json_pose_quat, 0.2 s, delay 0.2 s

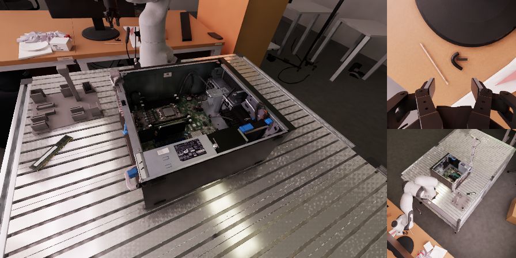R -318 -495 112, 0 1 -100, -100 -4 0, 56. Camera 709 443 585, -64 -16 -75, -37 92 12
{"arm": {"position": [-0.318, -0.495, 0.112], "rotation": [0.003, -0.723, 0.691, 0.002], "gripper": 0.056}}

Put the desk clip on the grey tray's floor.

{"arm": {"position": [-0.349, -0.503, 0.039], "rotation": [0.001, -0.719, 0.695, 0.002]}}
